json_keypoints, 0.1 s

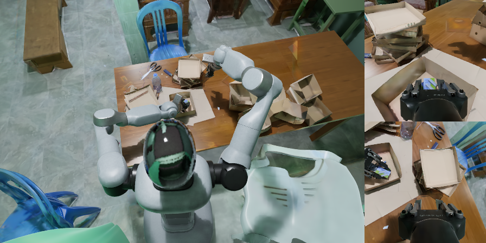R 697 -220 220, 40 15 -90, 90 -22 37, 38. L 609 -93 41, 63 -40 -67, -58 -81 -7, 41. Camera -172 -22 1254, 46 -2 -89, -4 -100 0
{"right": {"points": [649.2, -238.4, 328.5, 671.4, -213.9, 209.6, 723.6, -226.7, 230.7]}, "left": {"points": [533.5, -45.1, 121.2, 591.3, -117.7, 39.2, 626.7, -68.6, 43.2]}}

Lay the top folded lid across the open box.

{"right": {"points": [649.3, -236.3, 327.8, 671.8, -211.9, 209.0, 723.2, -224.4, 229.8]}, "left": {"points": [534.0, -44.8, 123.3, 591.4, -117.9, 41.3, 627.6, -67.9, 45.3]}}
